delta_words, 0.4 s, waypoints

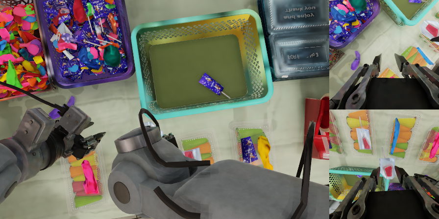R -24 667 -23, -3 99 12, -95 1 -30, 43. L -160 694 6, 35 91 22, 79 -15 -60, 37. Camera 783, 0 100 8, 100 0 0

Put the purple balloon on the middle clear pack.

R left 39 down 11 near 59 cw 10 close 43 L left 76 up 1 away 13 tipaway 4 cw 9 tipleft 2 close 1
